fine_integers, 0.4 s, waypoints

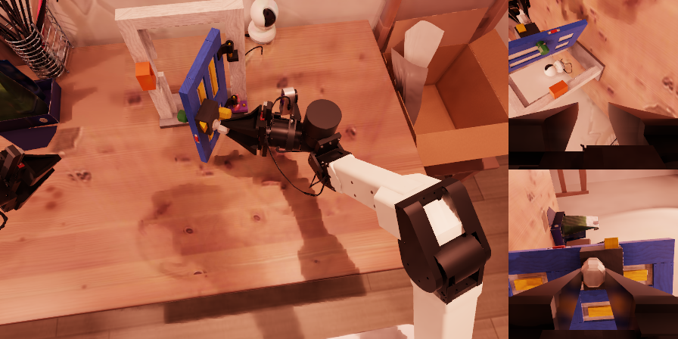R 494 -8 192, 30 95 1, 8 -4 100, 24. L 435 302 242, 61 -50 -61, -16 68 -72, 36. Camera 152 -4 752, 40 -7 -91, -16 -99 0
49368,-772,19208,4059,20675,21200,2361,43518,30240,24196,-5412,23547,-9385,3596

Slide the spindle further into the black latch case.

49406,-816,19216,4027,20695,21192,4172,43517,30241,24195,-5413,23548,-9386,3630
